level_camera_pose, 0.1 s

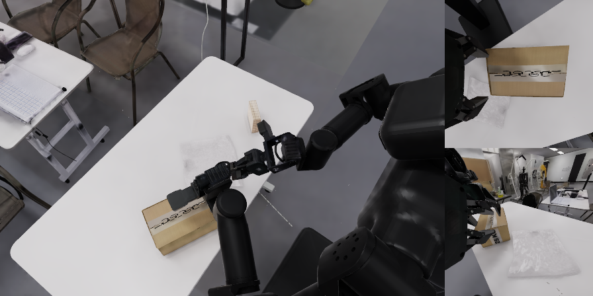R 30 897 470, -80 59 -8, 59 81 6, 39. L -48 946 411, -10 98 19, -46 -21 86, 89. Camera 1088, 0 85 53, 100 0 0
R507724367420559492559581506039 L488737353490598519454479586089

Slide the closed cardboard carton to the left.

R509725372423563496563577508040 L493738354490598519455479586090
